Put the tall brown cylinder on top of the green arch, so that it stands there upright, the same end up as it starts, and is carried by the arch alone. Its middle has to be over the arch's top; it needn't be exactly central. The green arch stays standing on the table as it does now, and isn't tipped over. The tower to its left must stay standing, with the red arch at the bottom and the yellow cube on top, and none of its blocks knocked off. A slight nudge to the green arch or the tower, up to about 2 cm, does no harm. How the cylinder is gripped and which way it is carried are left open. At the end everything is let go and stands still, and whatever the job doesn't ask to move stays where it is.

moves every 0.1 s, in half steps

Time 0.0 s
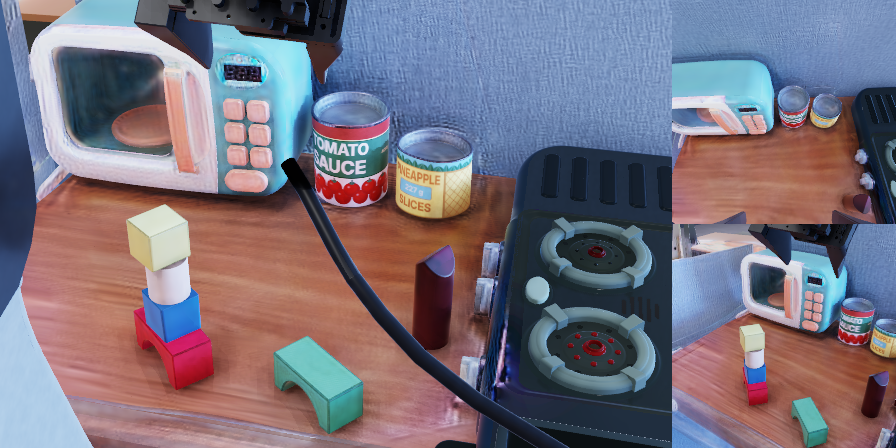C534 R490573406518568571597501474074

R520522483489500503500
R543544466477500505500
R568576446467500506493
R575608430455496508493
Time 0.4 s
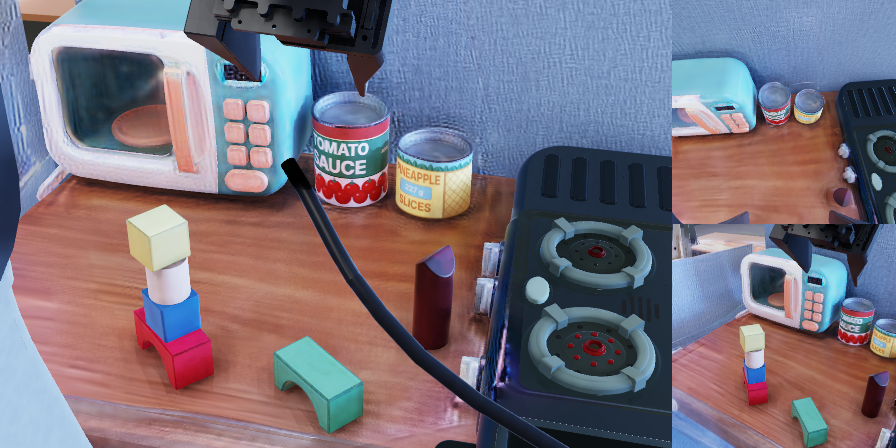C534 R497574403521570568595500470068

R569640430448492512494
R561664429443488515500
R534658448442486517495
R514636464444486517500
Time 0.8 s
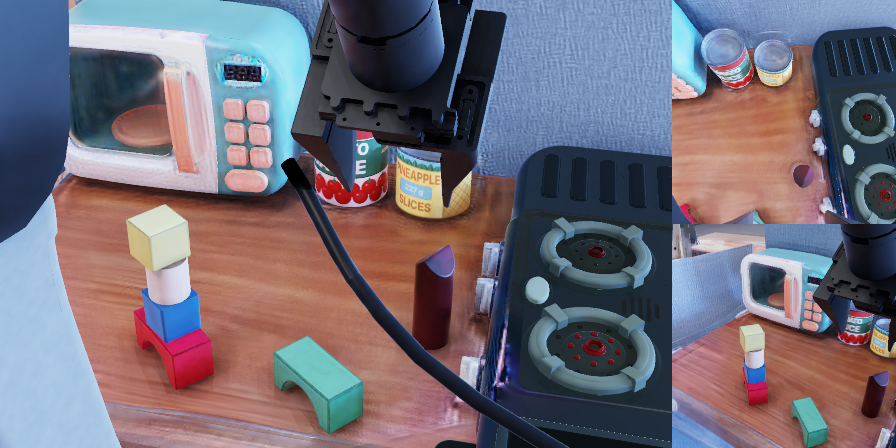C534 R512593396519584550595497469060

R495592477460488514500
R490554478473492510500
R492524480484494505500
R493516483489496503500
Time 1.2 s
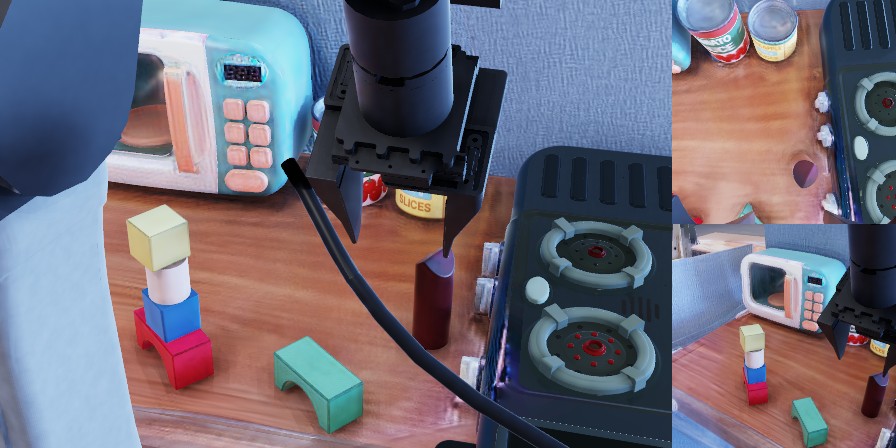C534 R512600395515589542596497472059

R492516485488496504500
R490516484488496504500
R492514485491496503500
R495514490491498503500
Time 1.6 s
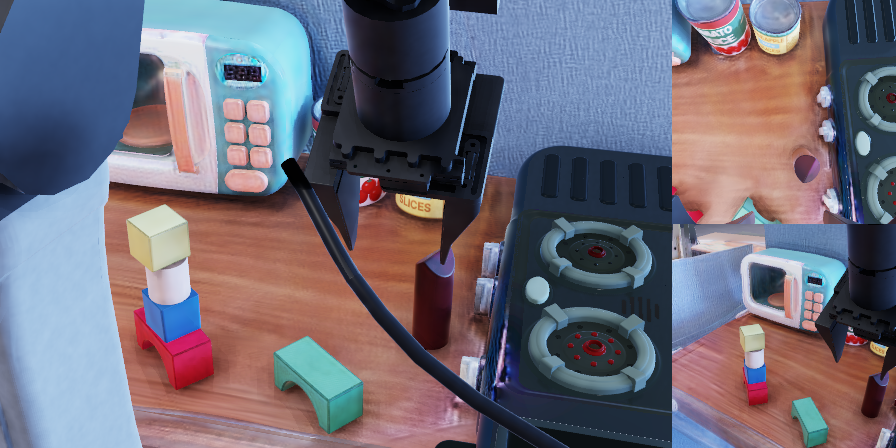C534 R511601394514591540596498473059

R496510494495498503500
R497508497
hold
hold
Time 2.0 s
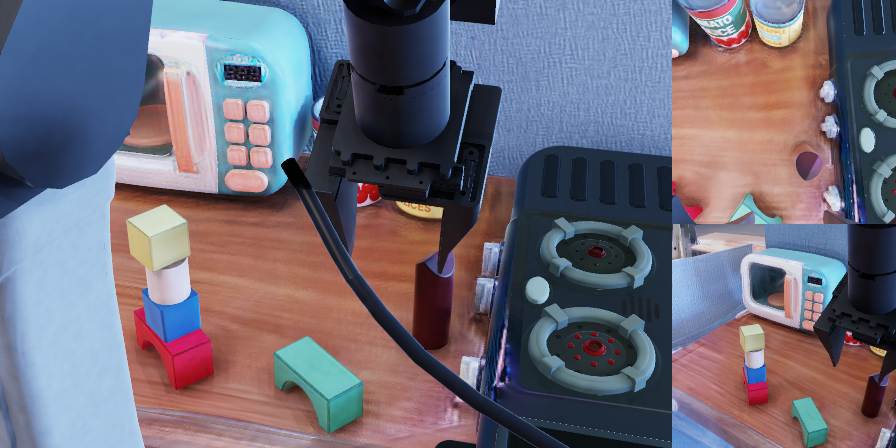C534 R511602393512592538596498474059

hold
R523500506
R549500510
R548524522
R537550529
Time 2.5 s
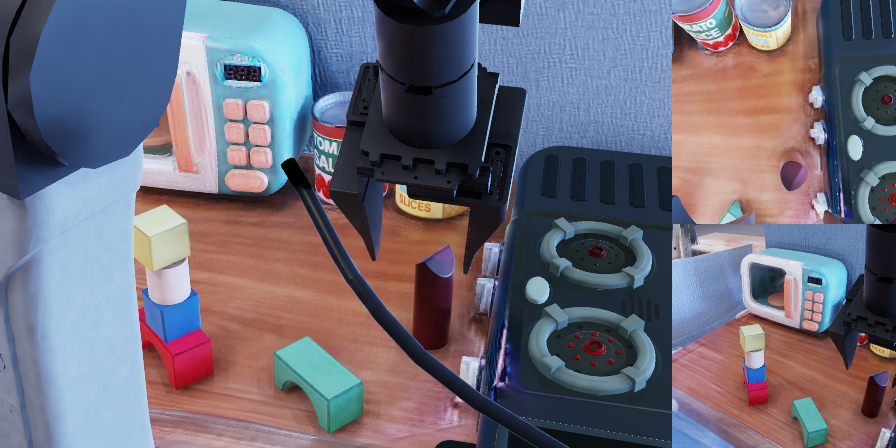C534 R516604395513592536596497474059

R518566535
R514572540
R510560535
R507544530507500498500
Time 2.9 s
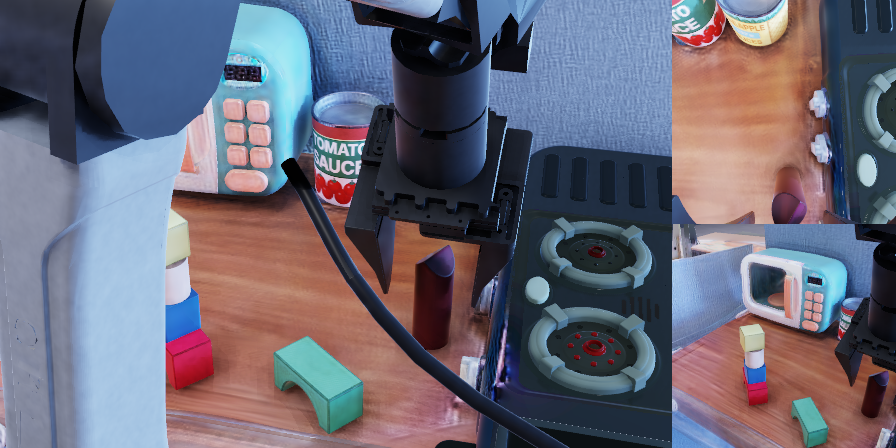C534 R518613398512593535597498474059

R507526523507502498500
R505518516507502498500
R503516509504502499495
R500516506504502501495
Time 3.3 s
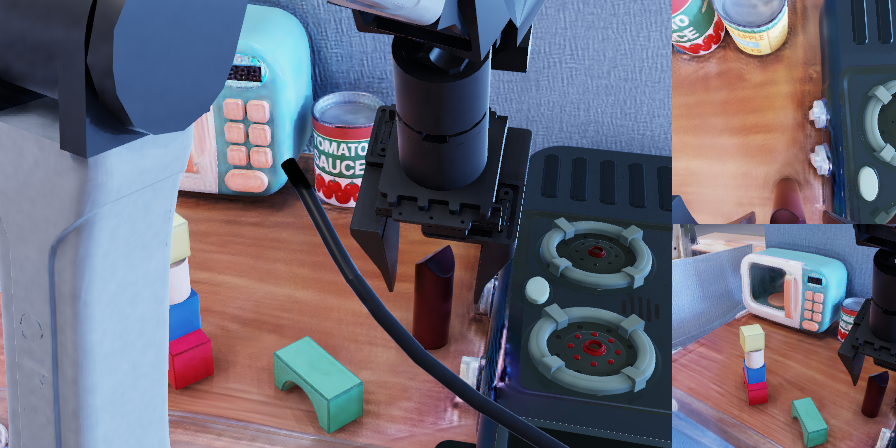C534 R519613400513592537597497475054

R499516504502502501490
R499516504502502501490
R499514502501502503490
R499510502501502503490
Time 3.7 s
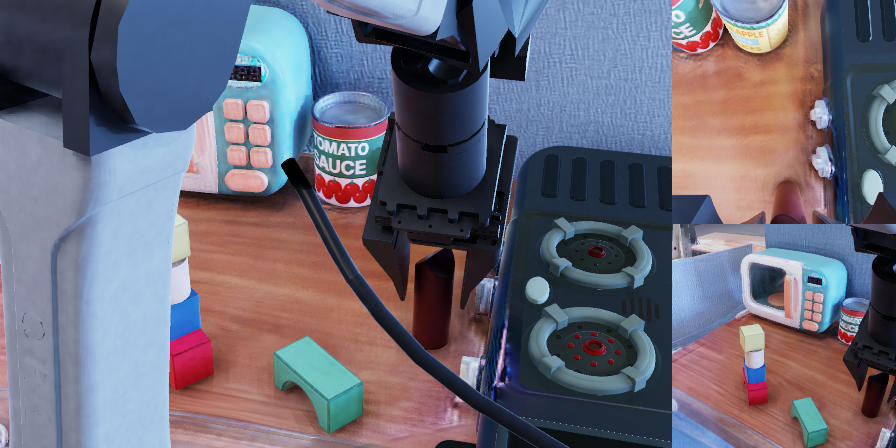C534 R519615400513592537597497475036

R499504502502502501490
R499500502502502501490
R500498500502502501490
R500496500502502501495
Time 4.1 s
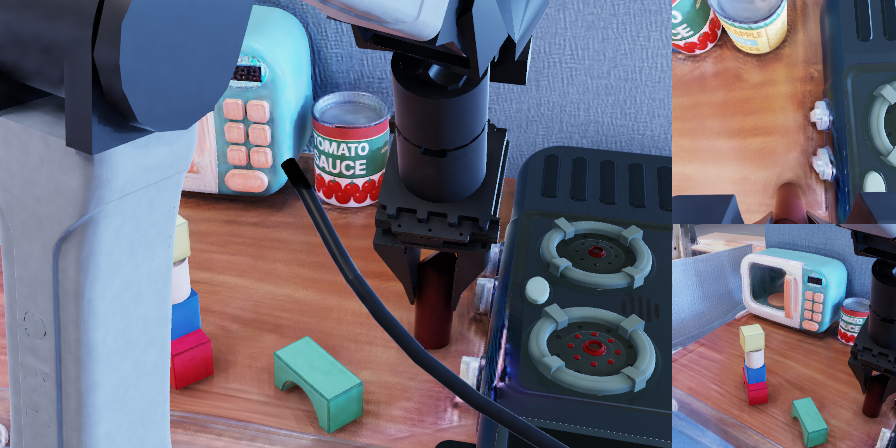C534 R519616400513592538596497474025

R500496500502500501490
R500496500500500500495
R500496500500500500495
R498498499500500500495
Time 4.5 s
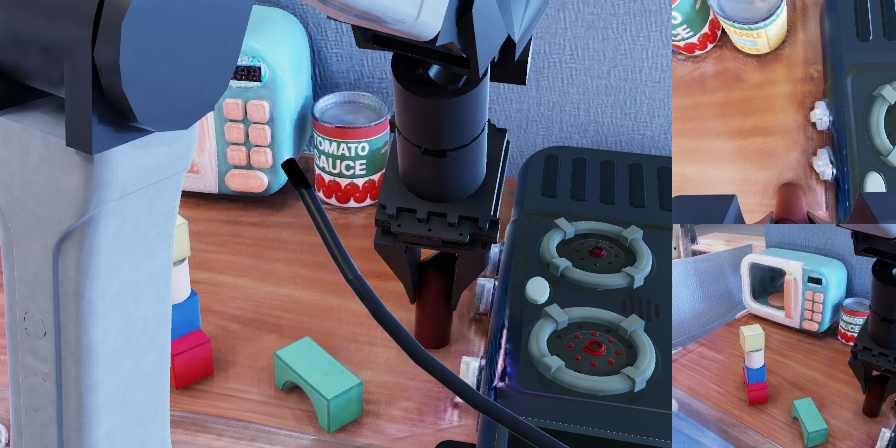C534 R518616401513592538596497474025

R500496500500500500505
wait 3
R497472497
R493446496
R464412474
R440382457
R405400429
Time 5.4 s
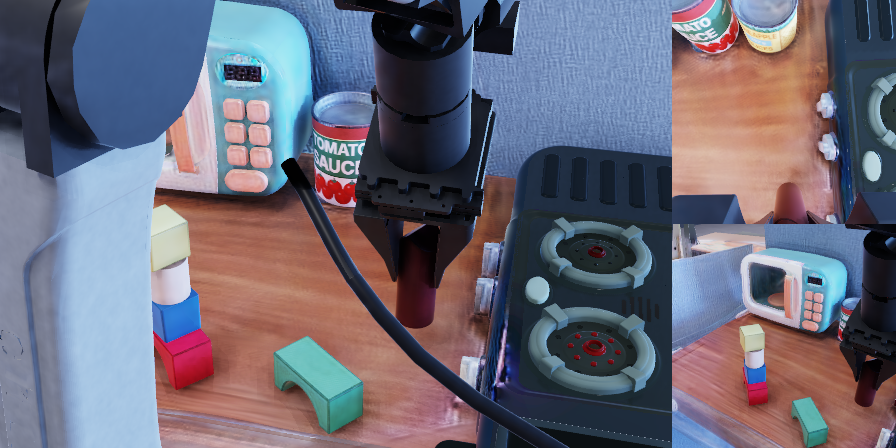C534 R513606398512591539597498474025

R386436410
R401498411494502500500
R427542419484506503500
R470540450485508501500
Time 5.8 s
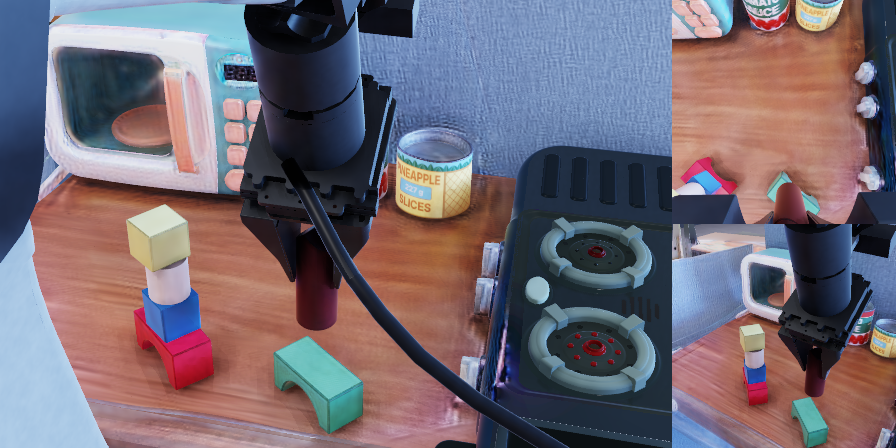C534 R497603387509591541597500477025

R494522473490508497500
R508500490498506493500
R509494492499504491500
R509496492499504491500
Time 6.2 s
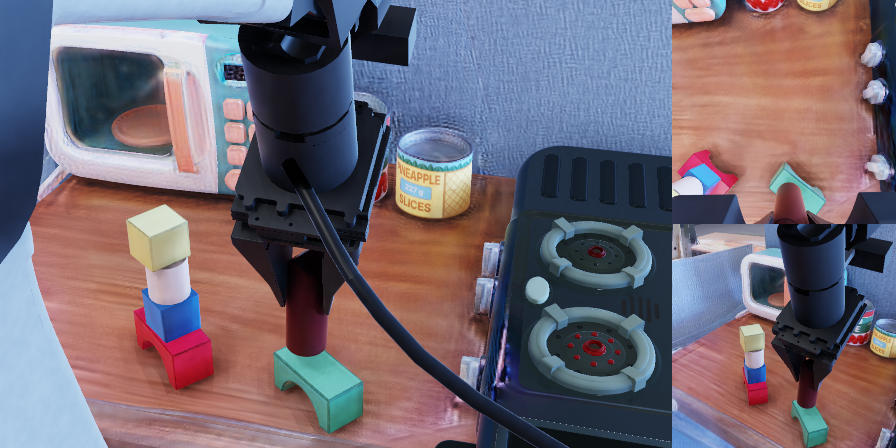C534 R496605386509592538597501475025

R509496492499502491500
R506496494500502494500
R504498495
hold
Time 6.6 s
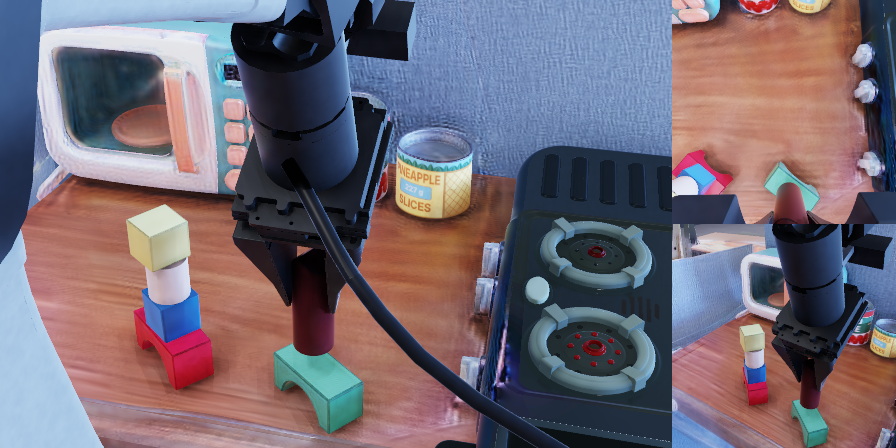C534 R497604385513592538596498474025

hold
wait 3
R503508499
R503514497
R505514497
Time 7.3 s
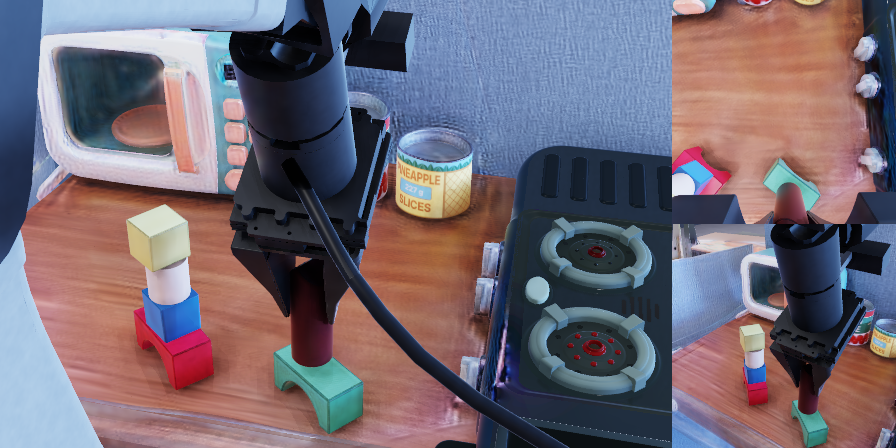C534 R497606384512592536596497474025

R507512504
R507510511
R507506511
R507510511
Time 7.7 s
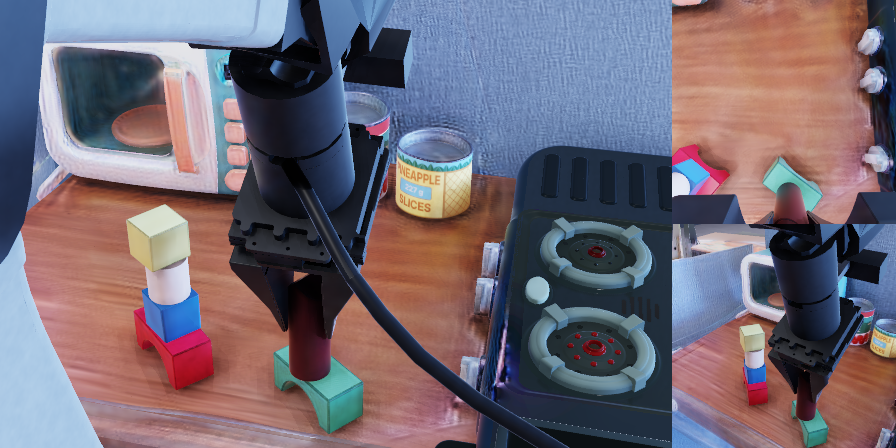C534 R496608383512592536596497474025

R507510511
R507508511
R506508508
R504508506
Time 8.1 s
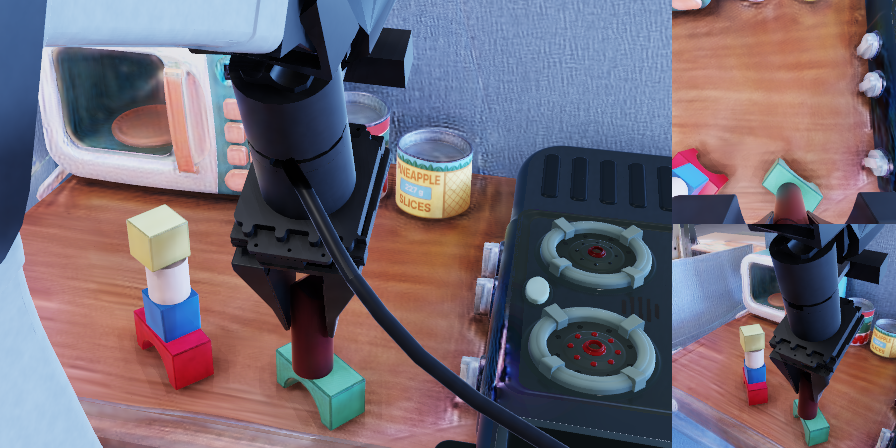C534 R497608384513592538596497474025

R503508503
R503508503
R503508503
R503508503
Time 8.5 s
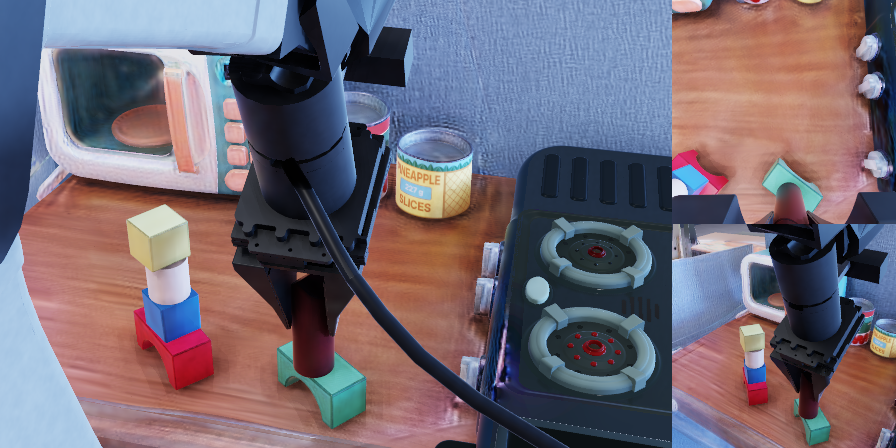C534 R497608384513591538596497474025

R502506501
R502506501
R502506501
R501506498497498501530
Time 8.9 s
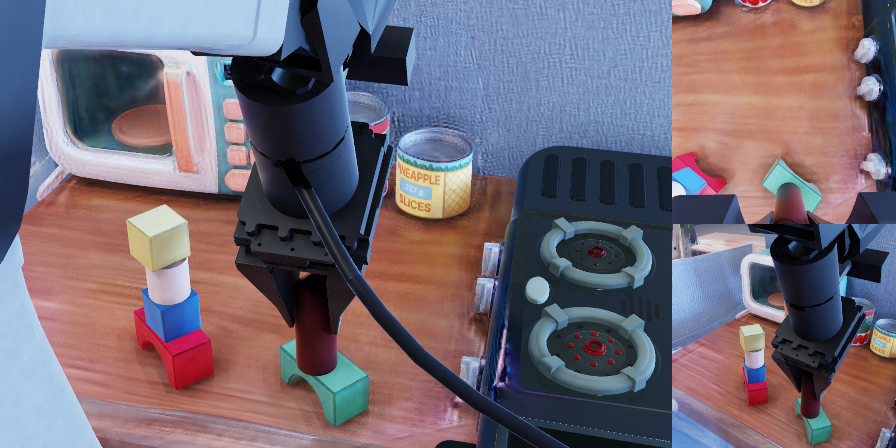C534 R498608385514591539596497474029

R501506498497498501530
R499502497497498501521
R499494502
R499490504
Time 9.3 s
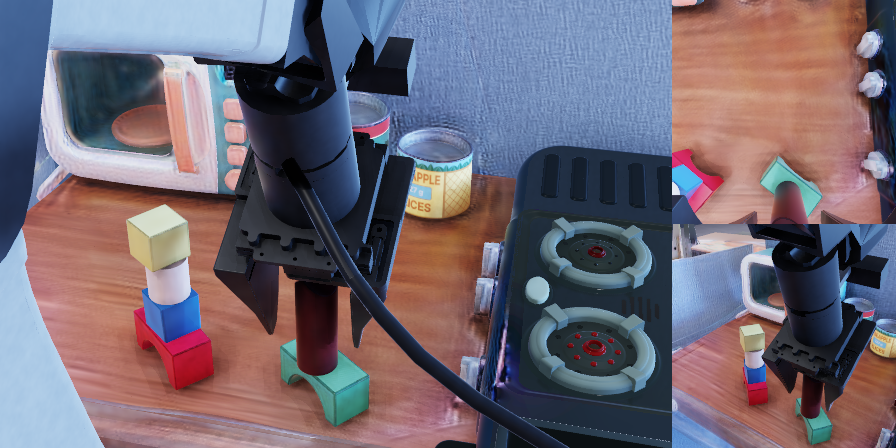C534 R498610384513592537597497474054

R499488504
R496456488
R492424474
R488392460
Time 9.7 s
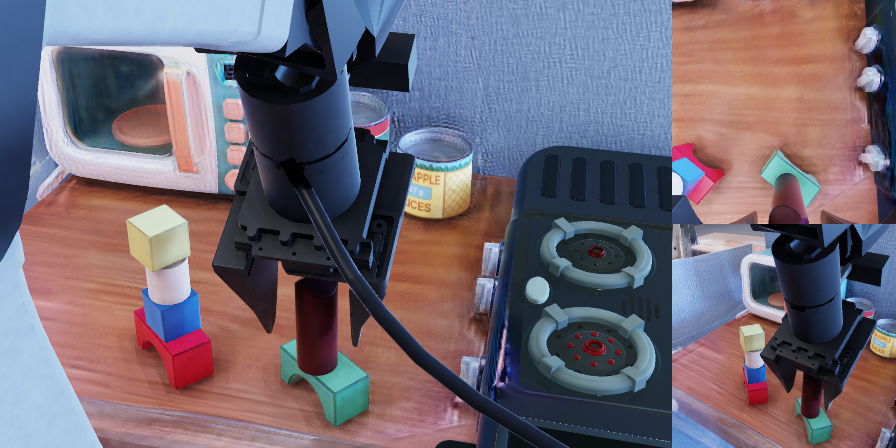C534 R498606382513592536597496474054

R486372453
R483404461
R481448467
R480482472494498506500
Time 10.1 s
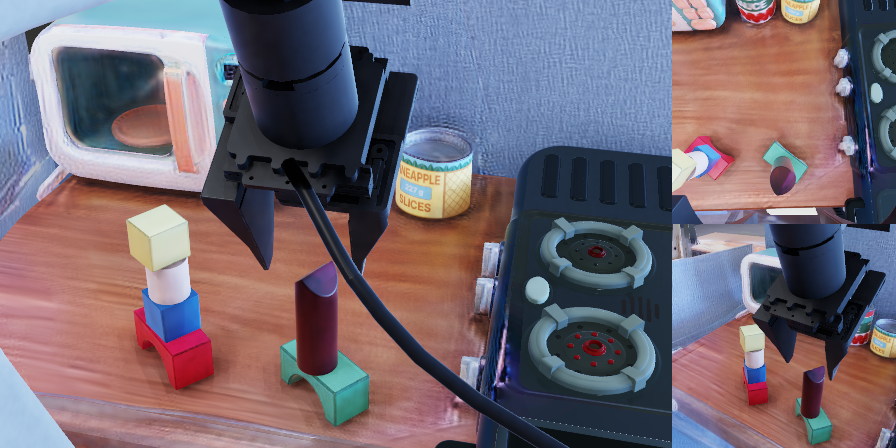C534 R497594379515591540596495474054

R484488478494500506500
R488486486
R490484491
R493484496
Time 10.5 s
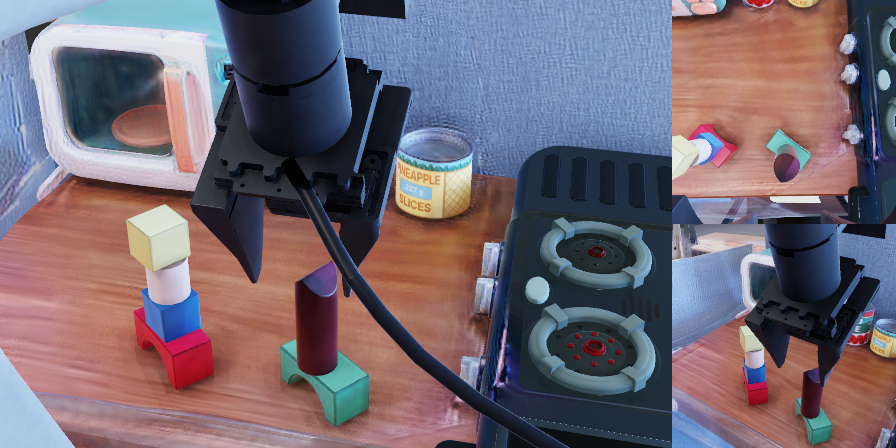C534 R496594377513592536597497474054

R497484501
R499488502
R499492502
R499496502
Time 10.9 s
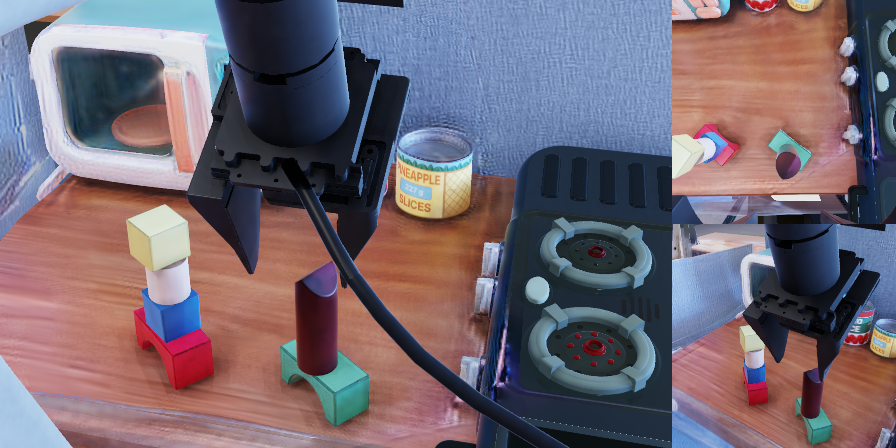C534 R496592377513592537597497474054

hold
hold
hold
hold
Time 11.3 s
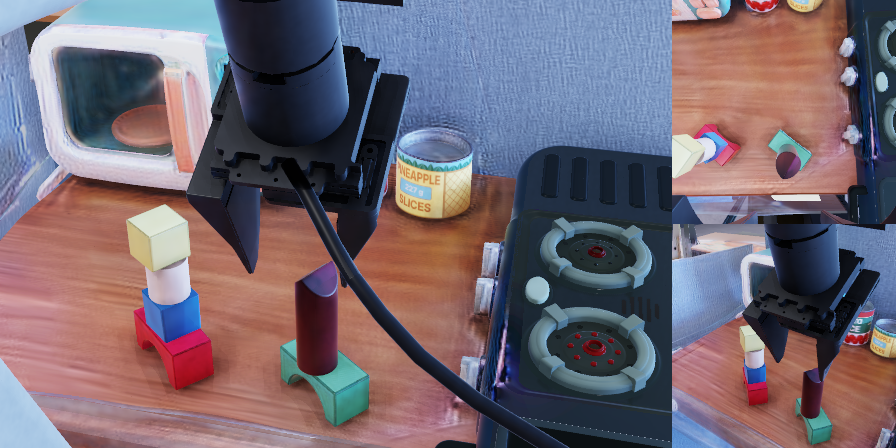C534 R496592377513592538597497474054

hold
hold
hold
hold
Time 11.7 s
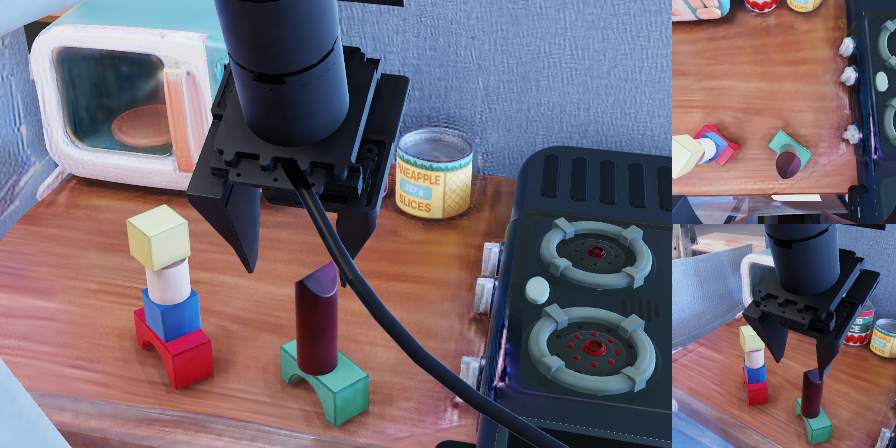C534 R496592377513592537597497474054

hold
hold
hold
hold
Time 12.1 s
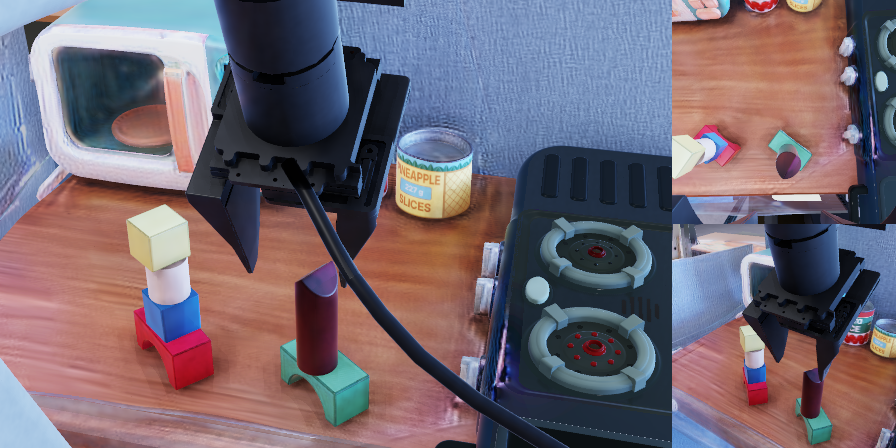C534 R496592377513592537597497474054

done
